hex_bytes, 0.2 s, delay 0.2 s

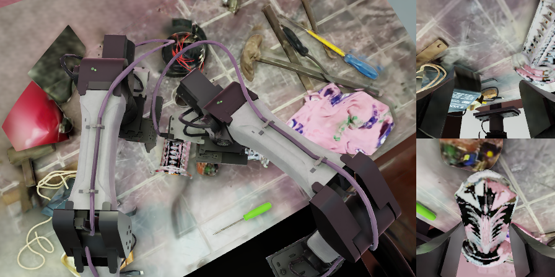R 63 898 222, -2 100 2, 7 -2 100, 59. L -169 889 222, -1 100 -6, 99 0 -13, 86. Camera 985, 0 97 25, 100 0 0

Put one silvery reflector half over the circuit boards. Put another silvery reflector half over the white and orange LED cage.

8888447FE8047FE5107ED7FC80780A7FE7F8801000
